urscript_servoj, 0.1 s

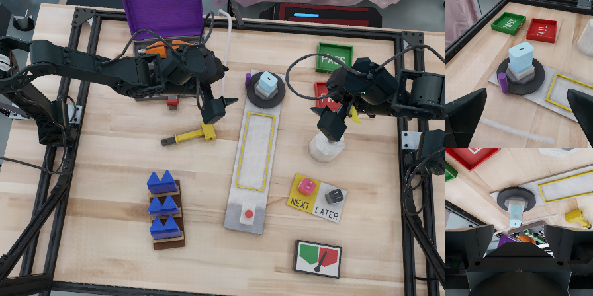R joints -13 62 46 -36 12 11, 97 -180 160, 33 55 -77, -88 48 -3, 65. L joints 16 92 46 11 -4 -3, 132 39 117, 29 -77 -57, -94 -35 0, 79. Camera -258 27 964, 26 2 -97, 8 -100 0
servoj([-0.2215, 1.0756, 0.7961, -0.6224, 0.2034, 0.1959]) # right
rq_move(49) # right
servoj([0.2816, 1.6088, 0.8067, 0.1884, -0.0654, -0.0460]) # left
rq_move(1) # left

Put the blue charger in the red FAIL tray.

servoj([-0.2264, 1.0948, 0.8038, -0.6101, 0.2015, 0.1912]) # right
rq_move(45) # right
rq_move(0) # left
